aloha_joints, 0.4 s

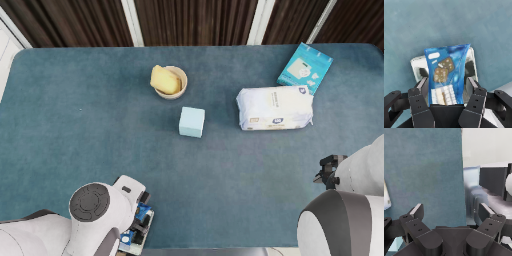R joints 0 -40 -1 -155 -1 113 45, 326 -255 305, -2 0 -100, -100 0 2, 85. L joints -4 0 -12 -173 -2 173 -36, 285 170 37, 0 -1 -100, -39 -92 1, 59. Camera 219 -18 872, 40 4 -92, 8 -100 -1
[-0.065, 0.006, -0.213, -3.025, -0.029, 3.028, -0.636, 0.70, 0.005, -0.707, -0.013, -2.700, -0.013, 1.976, 0.787, 1.00]

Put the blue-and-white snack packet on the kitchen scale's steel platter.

[-0.067, 0.028, -0.201, -3.025, 0.039, 3.049, -0.711, 0.70, 0.005, -0.707, -0.013, -2.700, -0.013, 1.976, 0.787, 1.00]
